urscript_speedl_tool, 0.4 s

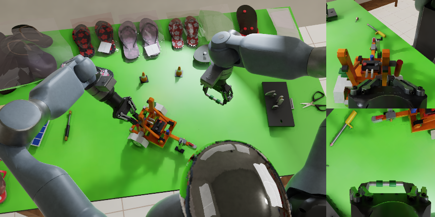R 191 1073 568, 5 100 -2, -80 5 60, 75. L -78 1096 474, 62 71 -33, -47 0 -88, 12. Camera 1206, 0 90 44, 100 0 0

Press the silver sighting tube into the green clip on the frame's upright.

speedl(in_tool([0.048, 0.104, -0.015, -0.01, 0.11, -0.08]), a=5) # right
rq_move(169) # right
speedl(in_tool([0.000, 0.000, 0.000, 0.00, 0.00, 0.00]), a=5) # left
rq_move(255) # left
